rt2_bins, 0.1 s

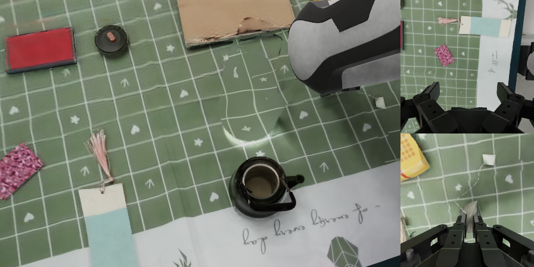R 428 -303 60, -2 0 -100, -99 16 1, 9. L 334 248 312, 0 -2 -100, -100 -3 0, 85. Camera 120 10 783, 35 -10 -93, -29 -96 0

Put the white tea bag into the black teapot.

0 122 136 141 128 128 128 255 128 128 128 128 128 128 0
